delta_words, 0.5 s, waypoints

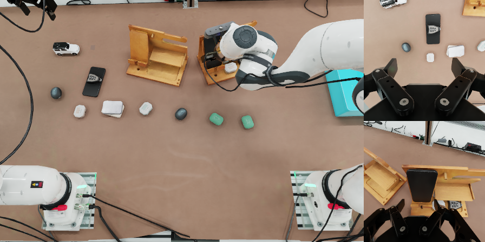R 122 914 610, -15 89 42, 95 1 32, 88. L -487 626 585, -6 100 -4, 97 5 -22, 88. Camera 1045, -3 95 32, 100 3 0

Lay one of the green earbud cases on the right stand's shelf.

R right 15 down 23 near 197 tipnear 10 ccw 25 tipright 7 close 21
